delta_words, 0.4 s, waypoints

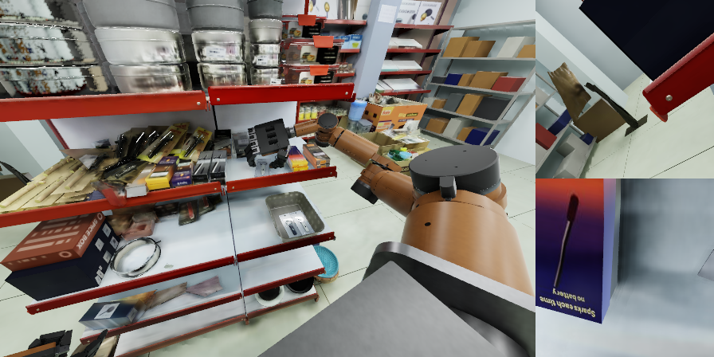R -17 403 719, 5 90 43, 91 14 -40, 68, tips -95 -70 152, -116 -140 154, -92 -159 152, -37 -90 42, -19 -109 35. L -715 771 174, -70 38 60, 68 10 73, 151, tips -95 46 167, -183 208 114, -159 232 111, -37 91 42, -19 109 34. Base. Head -29 34. Camera 426, 0 56 83, 100 0 0

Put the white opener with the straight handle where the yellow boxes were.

R right 1 up 16 near 6 tipaway 0 close 1i499499500m500500500r500500500l499500499 L right 0t501500500i501500501m500500500r500500499l500500500 B500500500 E501500
